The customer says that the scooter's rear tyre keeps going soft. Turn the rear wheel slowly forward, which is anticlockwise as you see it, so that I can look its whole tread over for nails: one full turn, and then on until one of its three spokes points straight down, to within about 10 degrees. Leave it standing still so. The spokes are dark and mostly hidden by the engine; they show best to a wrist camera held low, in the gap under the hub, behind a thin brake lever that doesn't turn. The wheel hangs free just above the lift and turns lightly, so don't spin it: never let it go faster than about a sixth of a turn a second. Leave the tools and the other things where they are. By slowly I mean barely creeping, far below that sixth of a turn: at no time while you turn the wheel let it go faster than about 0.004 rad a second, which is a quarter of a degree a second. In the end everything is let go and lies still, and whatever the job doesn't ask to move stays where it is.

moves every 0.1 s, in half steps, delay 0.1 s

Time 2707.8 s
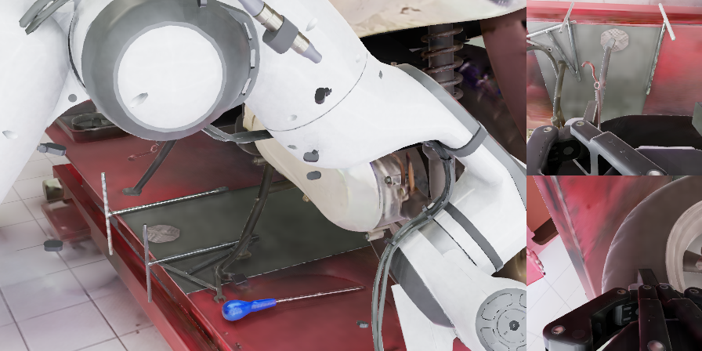C521 R581632458518549585479417552000e484522380 L410566561540589523449501586088e288522474

R523478484502508497500
R523478484501508496500
R523478484500506493500
R523478484501508496500
R523478484502508497500
R523478484501508496500
R523478484500506493500
R523476484501508496500
R523476484502508497500
R523476484501508496500
R523476484500506493500
R523476484502506494500
R523476484501508496500
R523476484502506494500
R523476484500506493500
R524476482502506494500
R524476482501508496500
R524476482502506494500
R523476484500506493500
R524476482502506494500
R524476482501508496500
R524476482502506494500
R524476482500506493500
R524476482502506494500
R524476482501508496500
R523476484501506496500
R523476484500506493500
R523476484500506493500
R523478484500506493500
R523478484500506493500
R523476484500506493500
R523476484500506493500
R523478484500506493500
R523478484500506493500
R523476484500506493500
R523476484500506493500
R523478484500506493500
R523478484500506493500
R523478484500506493500
R523476484500506493500
R523478484501508496500
R523478484502508497500
R523476484501508496500
R523476484500506493500
R523476484501508496500
R523476484502508497500
R523476484501508496500
R523476484500506493500
R523476484502506494500
R523476484501508496500
R523476484502506494500
R524476482500506493500
R524476482502506494500
R524476482501508496500
R523476484502506494500
R523476484500506493500
R523476484502506494500
R523476484501508496500
R523476484502506494500
R523476484500506493500
R524476482502506494500
R524476482501508496500
R524476482502506494500
R524476482500506493500
R524476482502506494500
R524476482501508496500
R523476484501506496500
R523476484500506493500
R523476484501508496500
R523476484502508497500
R523476484501508496500
R523476484500506493500
R523476484502506494500
R523476484501508496500
R523476484502506494500
R523476484500506493500
R523476484502506494500
R523476484501508496500
R524476482502506494500
R524476482500506493500
R524476482502506494500
R523476484501508496500
R523476484502506494500
R523476484500506493500
R523476484501506496500
R523476484501508496500
R523476484501508496500
R523476484500506493500
R523476484500506493500
R523476484500506493500
R523476484500506493500
R523476484500506493500
R523476484500506493500
R523476484500506493500
R523476484500506493500
R523476484500506493500
R523476484500506493500
R523476484500506493500
R523476484500506493500
R523476484500506493500
R523476484500506493500
R523476484501508496500
R523476484502508497500
R523476484501508496500
R523476484500506493500
R523476484502506494500
R523476484501508496500
R524476482502506494500
R524476482500506493500
R524476482502506494500
R524476482501508496500
R523476484502508494500
R523476484500506493500
R524476482502508494500
R524476482501508496500
R524476482502506494500
R524476482500506493500
R524476482502508494500
R524476482501508496500
R524476482501508496500
R524476482500506493500
R524476482501508496500
R524476482501508496500
R524476482501508496500
R524476482500506493500
R524476482501508496500
R524476482502508497500
R524476482501508496500
R523476484500506493500
R524476482502506494500
R524476482501508496500
R524476482502506494500
R524476482500506493500
R524476482502506494500
R524476482501508496500
R524476482502506494500
R523476484500506493500
R523476484502506494500
R524476482501508496500
R524476482502506494500
R524476482500506493500
R524476482502506494500
R524476482501508496500
R523476484501508496500
R523476484500506493500
R523476484501508496500
R524476482501508496500
R524476482501508496500
R524476482500506493500
R524476482500506493500
R524476482500506493500
R523476484500506493500
R523476484500506493500
R523476484500506493500
R523476484500506493500
R523476484500506493500
R523476484500506493500
R523476484500506493500
R523476484500506493500
R523476484500506493500
R523476484500506493500
R523476484500506493500
R523476484501508496500
R523476484502508497500
R523476484501508496500
R523476484500506493500
R523476484501508496500
R523476484501508496500
R523476484501508496500
R523476484500506493500
R523476484501508496500
R523476484501508496500
R523476484501508496500
R523476484500506493500
R523476484501508496500
R523476484501508496500
R524476482501508496500
R524476482500506493500
R524476482501508496500
R524476482502508497500
R524476482501508496500
R523476484500506493500
R524476482502506494500
R524476482501508496500
R524476482502506494500
R524476482500506493500
R524476482502506494500
R524476482501508496500
R523476484502506494500
R523476484500506493500
R524476482502506494500
R524476482501508496500
R524476482502506494500
R523476484500506493500
R524476482502506494500
R524476482501508496500
R524476482502506494500
R524476482500506493500
R524476482501506496500
R523476484501508496500
R523476484501508496500
R523476484500506493500
R523476484501508496500
R523476484502508497500
R523476484501508496500
R523476484500506493500
R523476484502508494500
R523476484501508496500
R523476484502508494500
R523476484500506493500
R523476484500506493500
R523476484500506493500
R523476484500506493500
R523476484500506493500
R523476484500506493500
R523476484500506493500
R523476484500506493500
R523476484500506493500
R523476484500506493500
R523476484500506493500
R523476484500506493500
R523476484500506493500
R523476484500506493500
R523476484502508494500
R523476484501508496500
R523476484502508494500
R523476484500506493500
R523476484502508494500
R523476484501508496500
R524476482502508494500
R524476482500506493500
R524476482502508494500
R524476482501508496500
R524476482502508494500
R524476482500506493500
R524476482502508494500
R524476482501508496500
R524476482502508494500
R524476482500506493500
R524476482502508494500
R524476482501508496500
R524476482501508496500
R524474482500506493500
R524474482502508494500
R524476482502508497500
R524476482501508496500
R523476484500506493500
R524476482502506494500
R524476482501508496500
R524476482502506494500
R524476482500506493500
R524476482502506494500
R524476482501508496500
R523476484501506496500
R523476484500506493500
R523476484501508496500
R523476484502508497500
R523476484501508496500
R523476484500506493500
R523476484502506494500
R523476484501508496500
R523476484502506494500
R523476484500506493500
R523476484502506494500
R523476484501508496500
R524476482502506494500
R524476482500506493500
R524476482502506494500
R524476482501508496500
R523476484502506494500
R523476484500506493500
R523476484500506493500
R523476484500506493500
R523476484500506493500
R523476484500506493500
R523476484500506493500
R523476484500506493500
R523476484500506493500
R523476484500506493500
R523476484500506493500
R523476484500506493500
R523476484500506493500
R523476484500506493500
R523476484500506493500
R523476484501506496500
R523476484501508496500
R523476484501508496500
R523476484500506493500
R523476484501508496500
R523476484502508497500
R523476484501508496500
R523476484500506493500
R523476484502506494500
R523476484501508496500
R523476484502506494500
R524474482500506493500
R524474482502506494500
R523476484501508496500
R523476484502508494500
R523476484500506493500
R523476484501508496500
R523476484502508497500
R523476484501508496500
R523476484500506493500
R523476484502506494500
R523476484501508496500
R523476484502506494500
R523476484500506493500
R523474484502506494500
R523476484501508496500
R523474484502506494500
R523474484500506493500
R523474484502506494500
R523474484501508496500
R523474484502506494500
R523474484500506493500
R523474484502506494500
R523474484502508497500
R523474484502508494500
R523474484500506493500
R523474484502506494500
R523474484502508497500
R523474484502506494500
R523474484500506493500
R523474484502506494500
R523474484502508497500
R523476484502506494500
R523474484500506493500
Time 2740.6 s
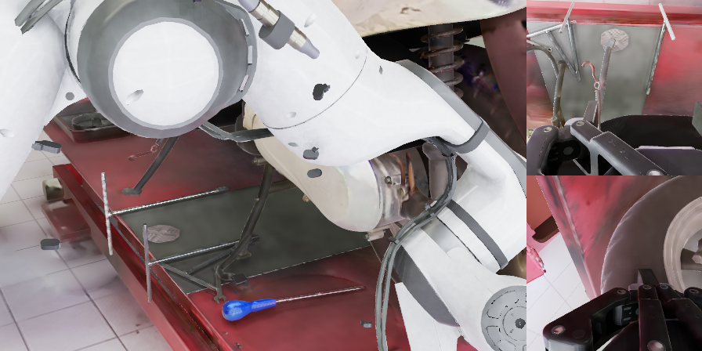C521 R581630457518549585480417552000e484522379 L410566561540589523449501586088e288522474

R523474484502506494500
R523476484501508496500
R523476484502506494500
R523474484500506493500
R523474484500506493500
R523476484500506493500
R523476484500506493500
R523476484502506494500
R523476484502506494500
R523476484502506494500
R523476484502506494500
R523476484502506494500
R523476484502506494500
R525476485502506494500
R523476484502506494500
R523476484502506494500
R525476485502506494500
R525476485502508494500
R523476484502508497500
R523476484502508494500
R525476485502506494500
R523476484502506494500
R523476484502508497500
R523476484502508494500
R523474484500506493500
R523476484502506494500
R523476484502508497500
R523476484502506494500
R523474484500506493500
R523474484502506494500
R523474484502508497500
R523476484502506494500
R523474484500506493500
R523474484502506494500
R523476484502508497500
R523474484502506494500
R523474484500506493500
R523474484502506494500
R523476484502508497500
R523476484502506494500
R525474485500506493500
R523476484502506494500
R523476484502508497500
R523474484502506494500
R523474484500506493500
R523474484502506494500
R523474484502508497500
R523476484502506494500
R523474484500506493500
R523474484502506494500
R523476484502508497500
R523476484502506494500
R523474484500506493500
R523474484502506494500
R523476484502508497500
R523476484502506494500
R523474484500506493500
R523474484502506494500
R523476484502508497500
R523476484502506494500
R523474484500506493500
R523474484502506494500
R523476484502508497500
R523476484502506494500
R525474485500506493500
R523474484500506493500
R525474485500506493500
R523476484502506494500
R525476485502506494500
R525476485502506494500
R525476485502506494500
R525476485502506494500
R525476485502506494500
R525476485502506494500
R525476485502506494500
R525476485502506494500
R525476485502506494500
R525476485502506494500
R525476485502506494500
R525476485502508497500
R525476485502508494500
R525476485502506494500
R525476485502506494500
R525476485502508497500
R525476485502506494500
R525476485502506494500
R525476485502506494500
R525476485502508497500
R525476485502506494500
R525476485502506494500
R523476484502506494500
R523476484502508497500
R523474484502506494500
R523474484502506494500
R523474484502506494500
R523474484502508497500
R523474484502506494500
R523474484500506493500
R523474484502506494500
R523474484502508497500
R523474484502506494500
R523474484500506493500
R523474484502506494500
R523474484502508497500
R523474484502506494500
R523474484500506493500
R523474484502506494500
R523476484502508497500
R523476484502506494500
R523474484501506491500
R523474484502506494500
R523476484502508497500
R523474484502506494500
R523474484501506491500
R523474484502506494500
R523474484502508497500
R523474484502506494500
R523474484501506491500
R523474484502506494500
R523474484502508494500
R523474484502506494500
R523474484501506491500
R523474484502506494500
R523474484502508494500
R523474484502506494500
R523474484501506491500
R523474484501506491500
R523474484501506491500
R523474484501506491500
R523474484501506491500
R523474484501506491500
R523474484501506491500
R523474484501506491500
R523474484501506491500
R523474484501506491500
R523474484501506491500
R523474484501506491500
R523474484501506491500
R523474484501506491500
R523474484502506494500
R523474484502508494500
R523474484502506494500
R523474484501506491500
R523474484502506494500
R523474484502508494500
R523474484502506494500
R523474484501506491500
R523474484502506494500
R523474484502508494500
R523474484502506494500
R523474484501506491500
R523474484502506494500
R523474484502508494500
R523474484502506494500
R523474484501506491500
R523474484502506494500
R524474482502508494500
R523474484502506494500
R524474482501506491500
R524474482502506494500
R524474482502508494500
R524474482502506494500
R523474484501506491500
R523474484502506494500
R523474484501508496500
R523474484502506494500
R523474484501506491500
R523474484502506494500
R523474484501508496500
R523474484502506494500
R524474482501506491500
R523474484502506494500
R523474484501508496500
R524474482502506494500
R524474482501506491500
R524474482502506494500
R523474484501508496500
R523474484502506494500
R523474484501506491500
R523474484502506494500
R523474484501508496500
R523474484502506494500
R523474484501506491500
R524474482502506494500
R524474482501508496500
R524474482502506494500
R523474484500506493500
R523474484500506493500
R523474484500506493500
R523474484500506493500
R523474484500506493500
R523474484500506493500
R525474485500506493500
R525474485502506494500
R525474485502506494500
R525474485502506494500
R525474485502506494500
R525474485502506494500
R525474485502506494500
R525476485502506494500
R525476485502506494500
R525476485502508497500
R525474485502506494500
R525474485502506494500
R525474485502506494500
R525474485502508497500
R525474485502506494500
R525474485502506494500
R525474485502506494500
R525474485502508497500
R525474485502506494500
R525474485501506491500
R525474485502506494500
R523474484502508497500
R525474485502506494500
R525474485501506491500
R523474484502506494500
R523474484502508494500
R523474484502506494500
R523474484501506491500
R523474484502506494500
R523474484502508494500
R523474484502506494500
R523474484501506491500
R523474484502506494500
R523474484502508494500
R523474484502506494500
R523474484501506491500
R523474484502506494500
R523474484502508494500
R523474484502506494500
R523474484501506491500
R523474484502506494500
R523474484502508494500
R523474484502506494500
R523474484501506491500
R523474484502506494500
R523474484502508494500
R523474484502506494500
R523474484501506491500
R523474484502506494500
R523474484502508494500
R523474484502506494500
R523474484501506491500
R523474484502506494500
R523474484502508494500
R523472484502506494500
R523472484501506491500
R523472484501506491500
R523474484501506491500
R523474484501506491500
R523474484501506491500
R523474484501506491500
R523474484501506491500
R523474484501506491500
R523474484501506491500
R523474484501506491500
R523474484501506491500
R523474484501506491500
R523474484501506491500
R523474484501506491500
R500486471502506494500
R478500458502506494500
R468506454502506494500
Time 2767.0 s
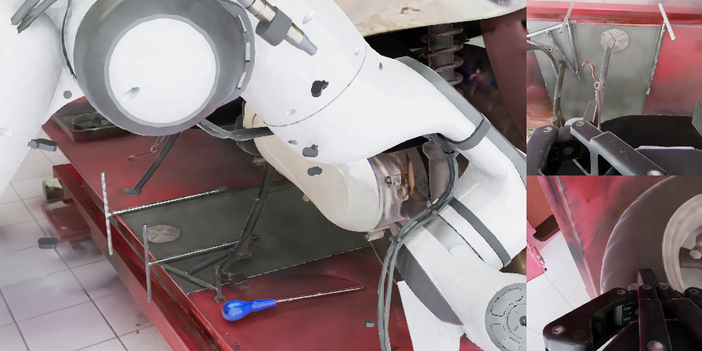C521 R582630456518549585480417552000e483521379 L410566561540589523449501586088e288522474

R461506461502504494500
R456500475
R447506510
R439516536
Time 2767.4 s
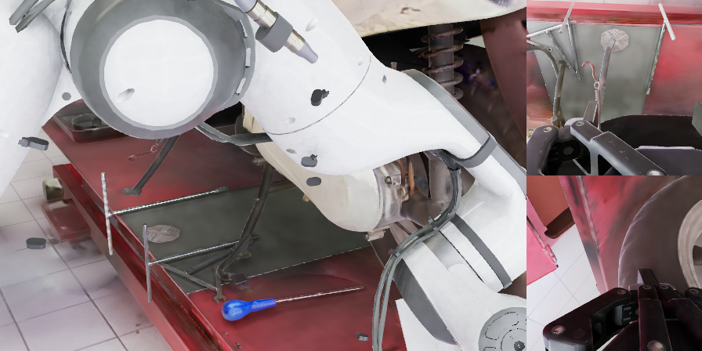C521 R581633451521549585481417553000e484521378 L410566561540589523449501586088e288522474

R443516538
R445522549
R452524552
R457526553
